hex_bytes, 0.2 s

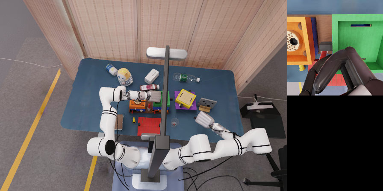R 405 1145 457, 6 96 26, -86 -8 50, 29, tips -17 92 122, -33 117 147, -32 73 91, -46 74 76, -62 80 65. L 86 1167 617, 2 100 0, 100 -2 -4, 9, tips 14 93 110, 41 106 143, 35 74 84, 48 75 70, 64 78 60. Camera 1301, 1 87 49, 100 -1 0

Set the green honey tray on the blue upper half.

800800800800800800A098008008008008008008008008008008008008008008007FA80283C800800800FFF800800800800800800800800800800800800800800800
